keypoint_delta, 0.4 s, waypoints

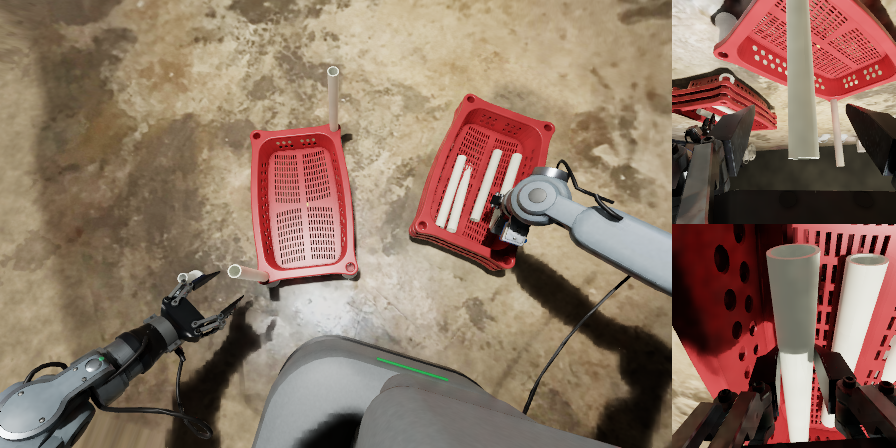R 463 789 233, 30 92 25, -90 18 40, 25. L -216 596 9, 50 67 55, -74 0 67, 69. Camera 903, 0 97 22, 100 0 0

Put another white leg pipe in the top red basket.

R501529500477505509522496489 L517525524497500503504500497
